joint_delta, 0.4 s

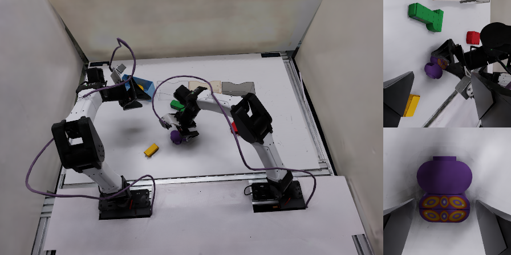R joints 43 130 99 -49 -33 -70, 287 61 27, -27 50 -83, 88 47 0, 85. L joints 8 97 72 -35 55 -10, 366 217 183, 40 -77 -50, -17 -60 78, 84. Camera -191 27 936, 48 -1 -88, -5 -100 -2

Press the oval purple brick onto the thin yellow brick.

R500500500500502500463 L505487452524539485501
